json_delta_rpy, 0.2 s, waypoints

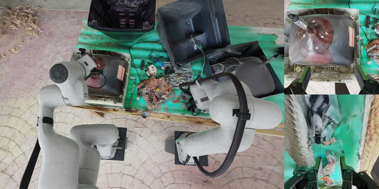R 279 -302 21, 0 35 -94, -98 21 8, 44. L 350 358 411, 49 2 -87, 0 -100 -2, 91. Camera -30 52 1172, 32 1 -95, 6 -100 1

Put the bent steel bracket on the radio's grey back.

{"right": {"position": {"x": -1.9, "y": -0.2, "z": 0.8}, "rotation": {"roll": 0.2, "pitch": 0.0, "yaw": -0.1}}}
